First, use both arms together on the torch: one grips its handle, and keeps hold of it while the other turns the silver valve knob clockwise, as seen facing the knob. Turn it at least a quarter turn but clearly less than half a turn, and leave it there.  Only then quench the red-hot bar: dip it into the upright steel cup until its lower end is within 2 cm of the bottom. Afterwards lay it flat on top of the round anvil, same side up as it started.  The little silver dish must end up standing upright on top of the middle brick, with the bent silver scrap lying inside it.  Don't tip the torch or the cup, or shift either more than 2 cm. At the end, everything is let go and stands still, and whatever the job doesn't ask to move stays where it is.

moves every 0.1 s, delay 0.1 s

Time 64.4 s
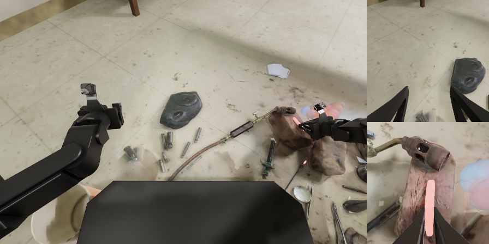C561 R635663339474579555591501543012e626565271 L445611330493550586600499509058e394577242

R502501499500500499495
R502501500500500499495
hold
hold
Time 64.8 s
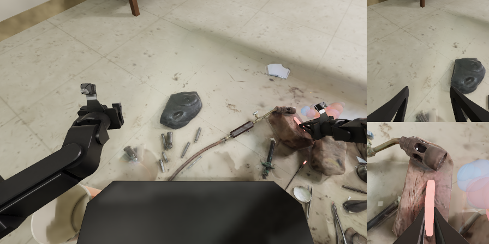C561 R636663339474579555591500542012e627564271 L445611330493550586600499509058e394577242

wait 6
R511496498501501499490
R523491496501502498490
R534486494501503496490
R542483494501504494490
R530478486500503497490
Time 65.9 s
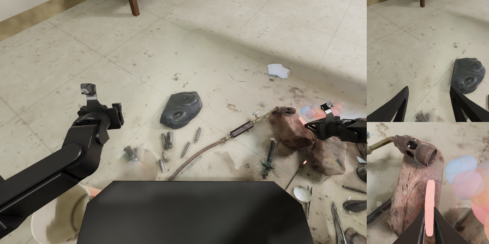C561 R642660337477579556591498541012e629562269 L445611330493550586600499509058e394577242

R516474479500500500490
R492472465500499505490
R480477455497501506490
R468484445492512505490
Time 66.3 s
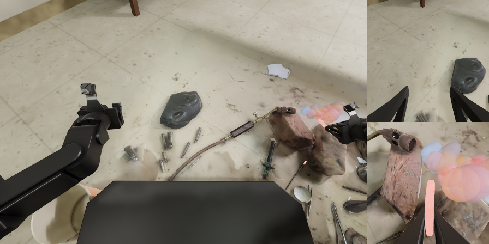C561 R651651327483581556593496536012e641553256 L445611330493550586600499509058e394577242

R467490442487524501490
R461498436483530502490
R456502432481533505490
R454507433481532507490
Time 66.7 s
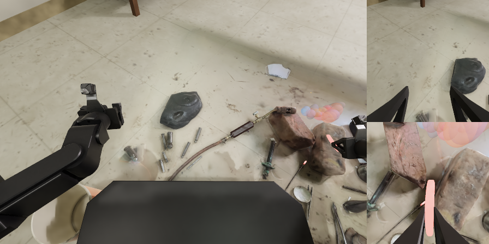C561 R648649306503590544600497498012e649544241 L445611330493550586600499509058e394577242

R455509443484528508490
R462512455486530509490
R464515456486530510490
R459519457488531512490
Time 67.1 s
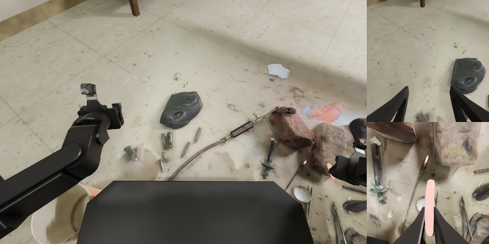C561 R635654280510598514585499447012e649544235 L445611330493550586600499509058e394577242

R457519457489531513490
R457517458489531514490
R456515460490532515490
R455511463493531515490e479544433
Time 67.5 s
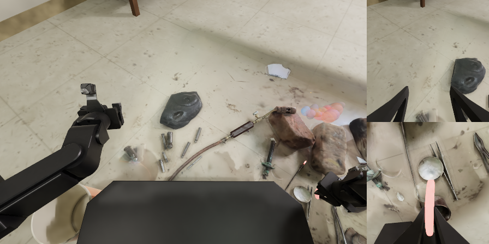C561 R622660265497600498556500417012e646552228 L445611330493550586600499509058e394577242

R450508463495533517490e466551416
R458505472498526514490
R472502484500517509490
R492497497500507503490
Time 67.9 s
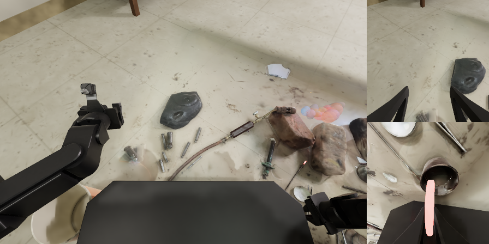C561 R605664251477597494522499402012e637567204 L445611330493550586600499509058e394577242

R498497503502503501490e493506490
R496499500e495504494
R496501498
R497500497
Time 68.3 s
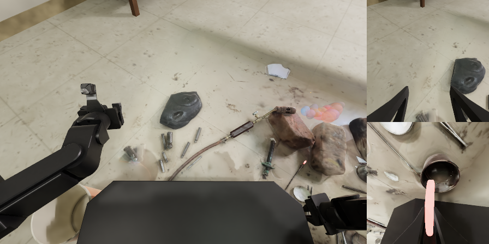C561 R605663251475597496518501402012e635569201 L445611330493550586600499509058e394577242

R497500498
R498500498
hold
hold
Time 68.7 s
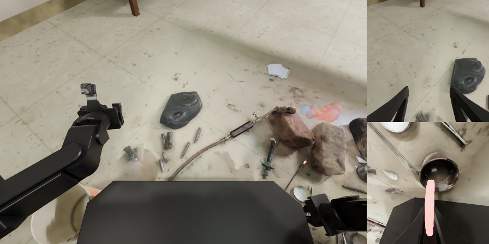C561 R604663251475597496518501402012e635569201 L445611330493550586600499509058e394577242

hold
hold
R500505499
R500508498
R501511496
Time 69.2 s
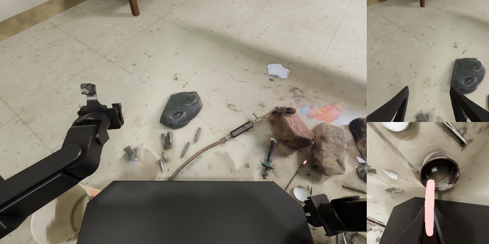C561 R603663251474597498518502402012e634570200 L445611330493550586600499509058e394577242

R503510496e488514493
R504511495e485517491
R498511499499504501490
R505511497
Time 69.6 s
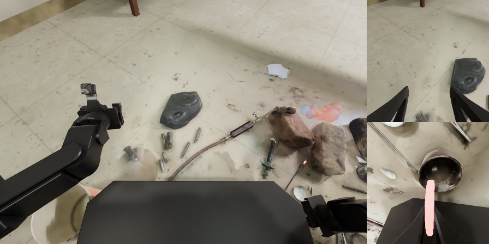C561 R601666250473596497518502402012e631573198 L445611330493550586600499509058e394577242

R509507499
R506505499e496506499
R505504500e496505499
R502503501
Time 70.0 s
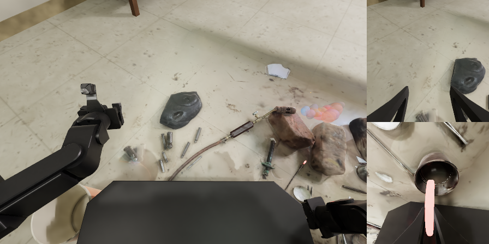C561 R603667249474597496518501402012e629574197 L445611330493550586600499509058e394577242

R503502501
R504502501
R504502500
R503502501
R502501502
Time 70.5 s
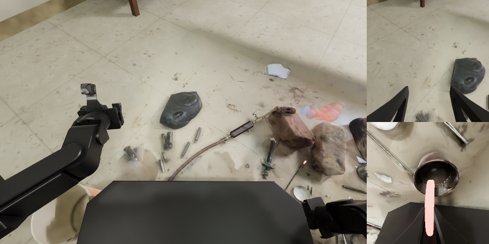C561 R603668249474597496517500401012e629575197 L445611330493550586600499509058e394577242

R501500502
R501500502
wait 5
R500506500
R500511498
R501515496
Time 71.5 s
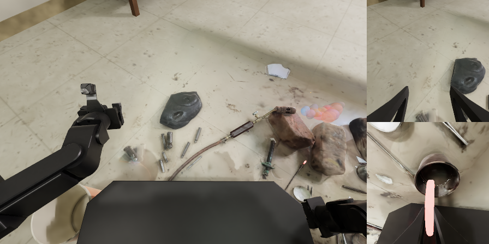C561 R604668250475597497517501401012e628575197 L445611330493550586600499509058e394577242

R499516493e489512497
R496517492e487513497
R492516494
R498514496499500500490
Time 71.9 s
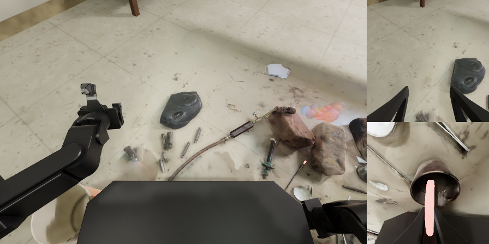C561 R605673248475597496517501401012e626578197 L445611330493550586600499509058e394577242

R501514496
R497511494
R495511493
R495511494
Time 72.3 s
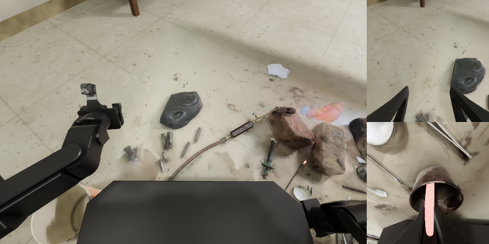C561 R606676249476597497517501401012e625579198 L445611330493550586600499509058e394577242

R495512494
R496508495
R496505495
R495500497
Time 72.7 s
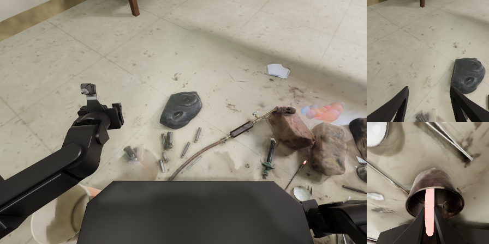C561 R606679248476597496516500401012e625580198 L445611330493550586600499509058e394577242

R495497497
R495497498
R495498498
R495500498
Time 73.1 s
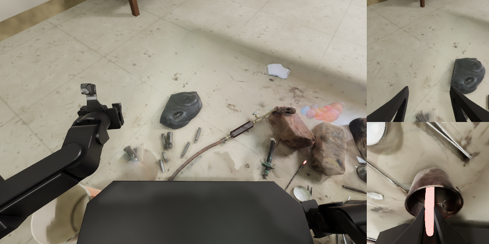C561 R606678248476597496517500401012e625580198 L445611330493550586600499509058e394577242

R496500497
R496500497
R496500497
R496500497
R498501497
R499501497
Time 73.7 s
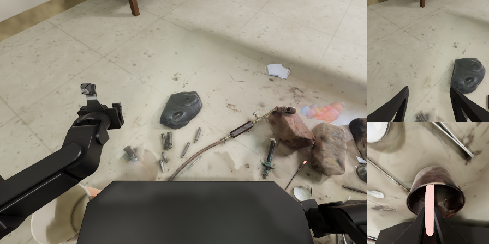C561 R605678248476597496517500401012e625580198 L445611330493550586600499509058e394577242

R500501498
hold
hold
hold
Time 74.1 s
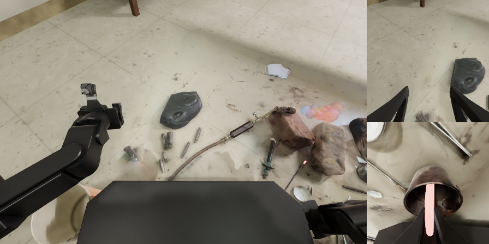C561 R605678247475597496517500401012e625579197 L445611330493550586600499509058e394577242

hold
R499493500
R498486500501499501490
R496482501
R500480503
R501477505
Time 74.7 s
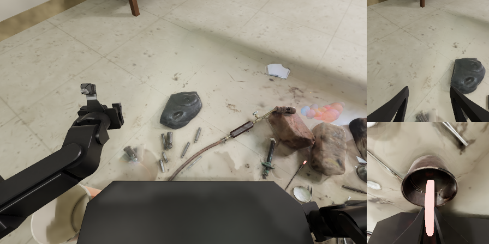C561 R603674246474596495518500402012e625578195 L445611330493550586600499509058e394577242

R500474505
R508468500502499498490e504487484
R516462497503499496490e506481480
R536472480504497488490
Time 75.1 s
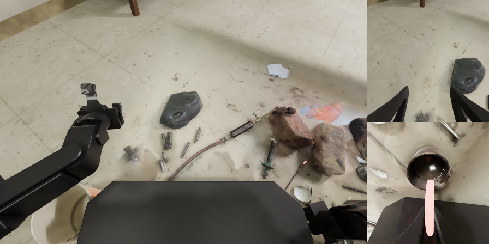C561 R604663245475597495518500402012e627573190 L445611330493550586600499509058e394577242

R550484468505494482490
R558492454503494479490
R555492454503495481490
R556491457504495481490
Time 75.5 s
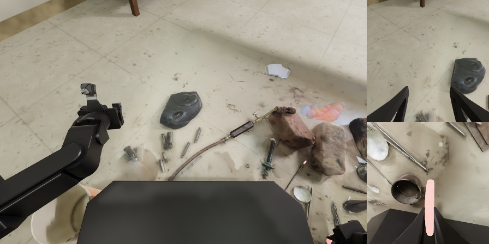C561 R622657232498600501525502403012e629560178 L445611330493550586600499509058e394577242

R557493456504496480490
R558497451504497480490
R558500446504498480490
R559503441503499480490
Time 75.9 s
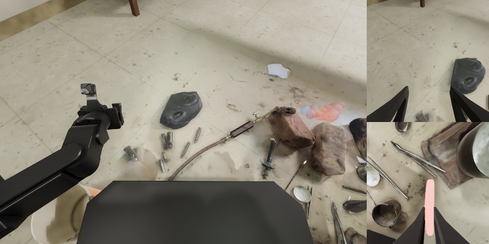C561 R642653219524596514536505407012e627547167 L445611330493550586600499509058e394577242

R560504441503499480490
R558507443503499481490
R555509443503499483490
R543509452501501487490
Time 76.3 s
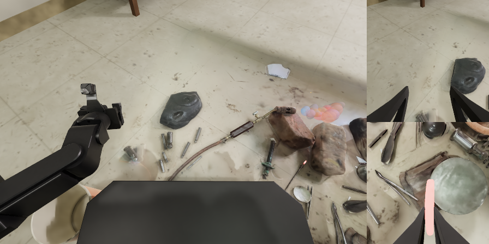C561 R662653204546585527544505410012e622544161 L445611330493550586600499509058e394577242

R532508462499503490490
R516505486500501495490
R507504496
R503503499
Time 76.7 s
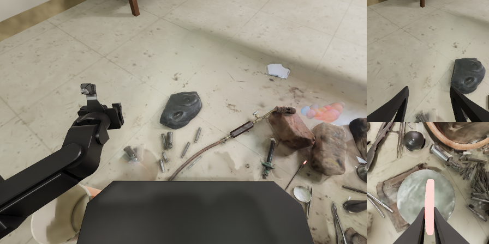C561 R672655192555579527544501410012e620546160 L445611330493550586600499509058e394577242

R504503499
R503503499
R502502500
hold
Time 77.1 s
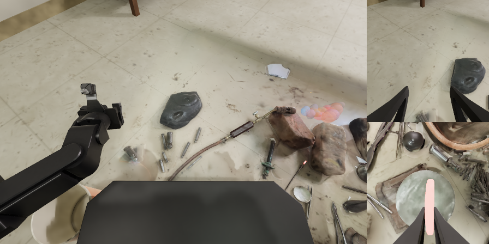C561 R672655192555579527544500410012e620547160 L445611330493550586600499509058e394577242

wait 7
R502508501
R503516503500501500490
R503520504
R500519502
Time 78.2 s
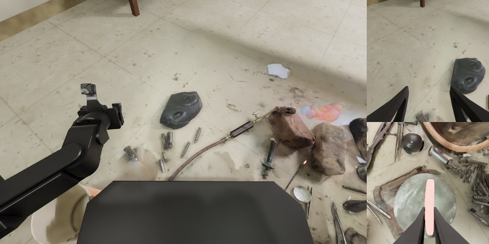C561 R675659195556578527542501409012e620550162 L445611330493550586600499509058e394577242

R499513498
R500510497
R499510500499500500490
R499509501
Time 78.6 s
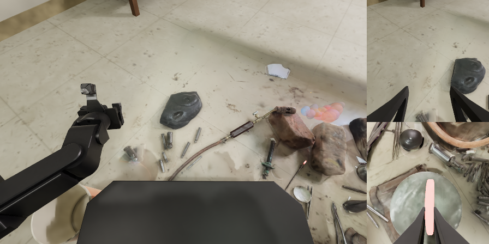C561 R675662194557578526542501409012e620554164 L445611330493550586600499509058e394577242

R498509502
R498509500
R498510500
R498510501
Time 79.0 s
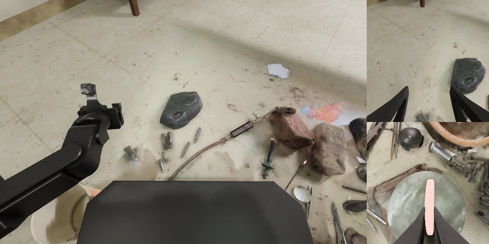C561 R676664195557578526541500409012e620557166 L445611330493550586600499509058e394577242

R498507500
R498504498
R497502498
R497502499
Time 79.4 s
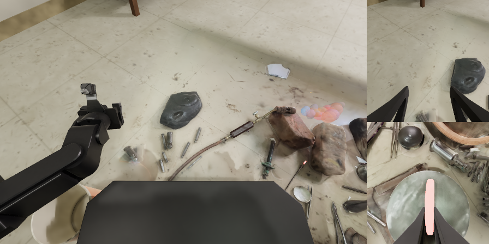C561 R676666196557578526541501409012e620558167 L445611330493550586600499509058e394577242

R497502499
R497502499
R498502499
hold
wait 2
